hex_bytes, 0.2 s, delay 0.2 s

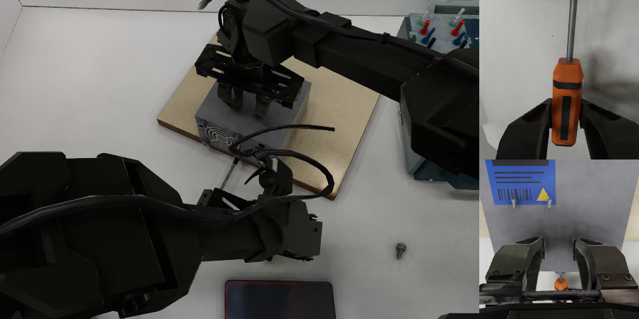R -6 553 366, -2 100 2, 90 2 -44, 28. L -77 639 206, -66 67 32, 61 74 -28, 24. Camera 677, -3 89 45, 100 4 0

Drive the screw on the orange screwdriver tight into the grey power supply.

80080080080080080093A7D88047F362780D800FFF
